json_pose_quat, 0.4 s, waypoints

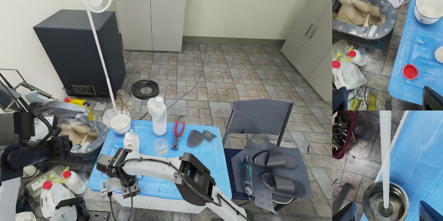R 126 130 33, 0 -2 -100, 93 37 -1, 59. L 156 347 300, 62 15 -77, 23 -97 0, 70. Camera -126 -17 791, 69 2 -72, 5 -100 2
{"right": {"position": [0.126, 0.130, 0.033], "rotation": [0.005, 0.561, 0.827, -0.010], "gripper": 0.059}, "left": {"position": [0.156, 0.347, 0.300], "rotation": [0.041, -0.935, -0.109, -0.335], "gripper": 0.070}}

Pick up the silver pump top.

{"right": {"position": [0.124, 0.133, 0.027], "rotation": [0.003, 0.554, 0.832, -0.006]}, "left": {"position": [0.156, 0.347, 0.301], "gripper": 0.071}}
